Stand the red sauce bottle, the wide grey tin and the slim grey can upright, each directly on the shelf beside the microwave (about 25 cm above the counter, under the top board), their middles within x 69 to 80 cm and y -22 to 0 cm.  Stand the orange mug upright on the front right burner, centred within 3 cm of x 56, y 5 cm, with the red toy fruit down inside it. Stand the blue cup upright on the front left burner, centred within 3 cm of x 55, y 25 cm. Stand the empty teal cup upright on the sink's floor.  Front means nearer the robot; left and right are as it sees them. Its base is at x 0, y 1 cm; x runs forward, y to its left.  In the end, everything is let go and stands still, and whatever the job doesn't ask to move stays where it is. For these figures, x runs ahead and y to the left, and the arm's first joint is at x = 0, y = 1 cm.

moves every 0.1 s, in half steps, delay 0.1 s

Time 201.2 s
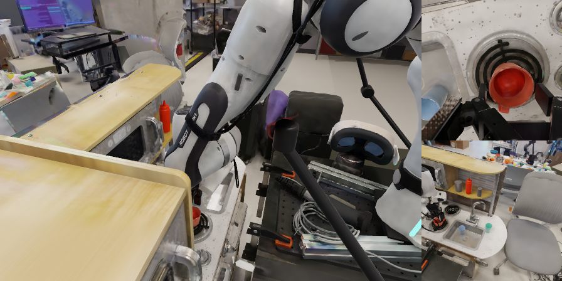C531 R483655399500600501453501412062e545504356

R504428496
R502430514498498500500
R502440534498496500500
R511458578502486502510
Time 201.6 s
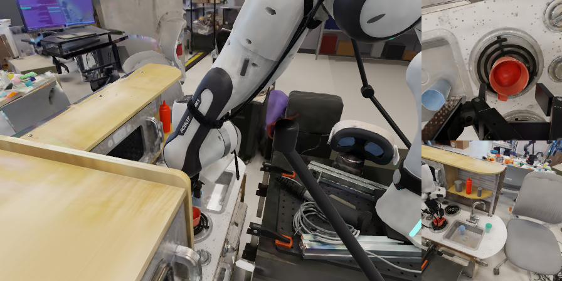C531 R482647400499600500453500412062e548499355

R517472614504478506510
R521484640506468510507
R519490656508464516500
R513494652508462522500e517488638
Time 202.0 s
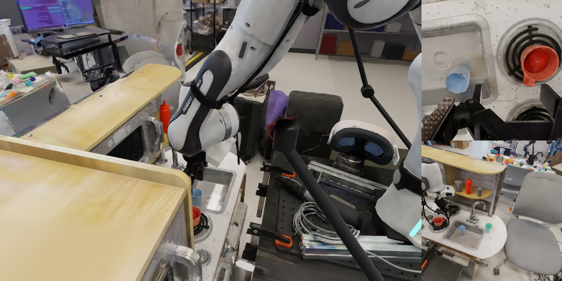C531 R485643416497600502462500407072e549496363

R507494644506464526500e525490648
R501494636506466528500
R495492634506470532500
R489492632506472534500
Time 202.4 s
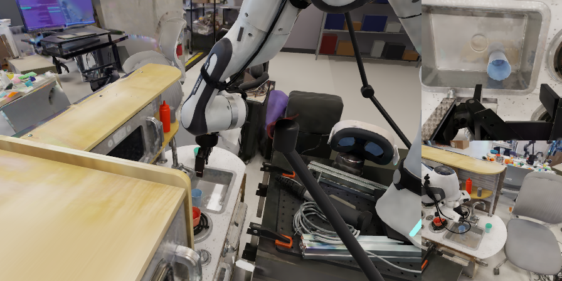C531 R490644438487599502479500402071e552495382

R485494632506476534500
R485494636506478536500
R485498642506480538500e579540653
R485506650506482540500e585556653
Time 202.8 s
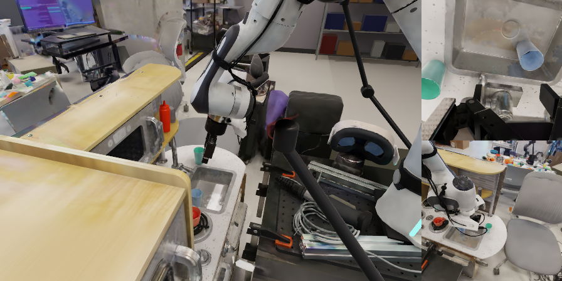C531 R492642456472596499493497400071e561496402

R485512656506486540500
R485518650506492534500
R479522634504494526500
R467528598502498518500
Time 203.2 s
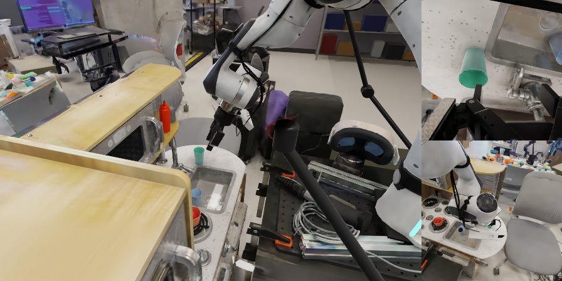C531 R495642476457590498502498400071e572501420

R456530568502498514500
R452536538502500510500
R456538524502500506500
R468532520
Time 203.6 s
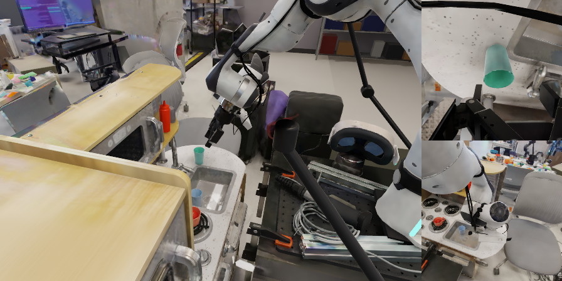C531 R493645484452588497503499400071e574507425

R476522522
R482512522
R486508522
R486506522
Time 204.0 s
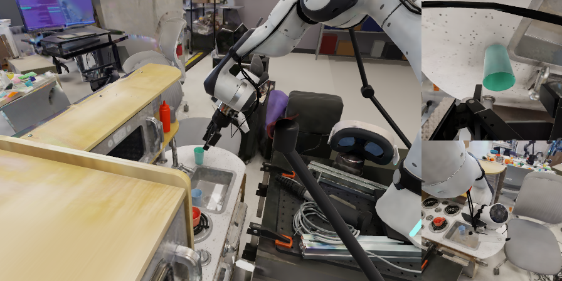C531 R490648484451587497503498400071e573511426

R488506520
R490508518
R494508512
R498506508
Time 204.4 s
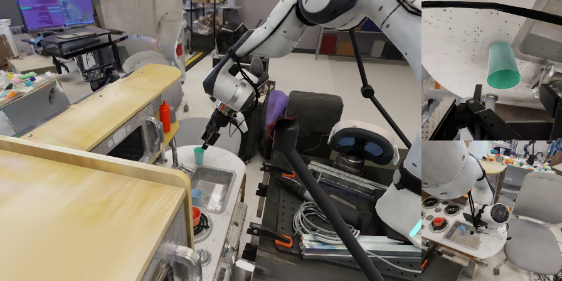C531 R489648486451587497504499400071e572512427

R500502506
R502498504
R502496502
hold
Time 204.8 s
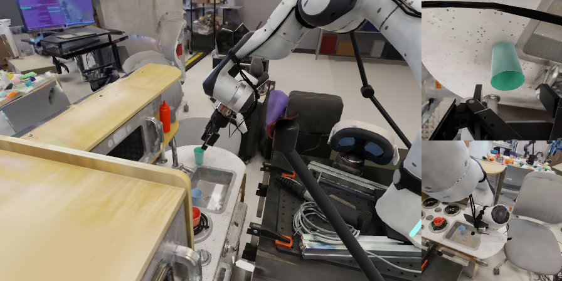C531 R488649487450587498504500400071e573514427

hold
R502498496
R502498496
R502498496
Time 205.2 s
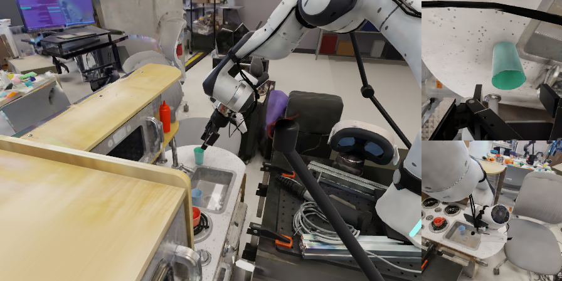C531 R488649487450587498503500400071e573514427

R502498496
R504498496
R504498496
R504498496
R504498496
R504498496
R502498498
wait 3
R494504502
R488512506
R478530504
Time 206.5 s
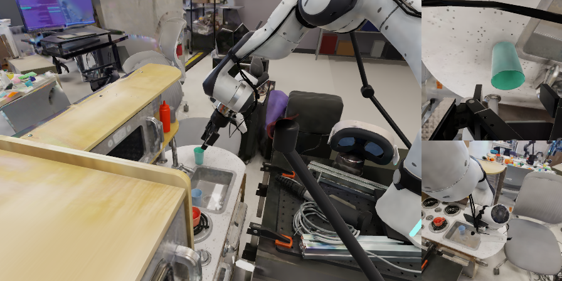C531 R488649487450587498503499400071e573513427

R470546506
R468554508
R468558512
R474554516
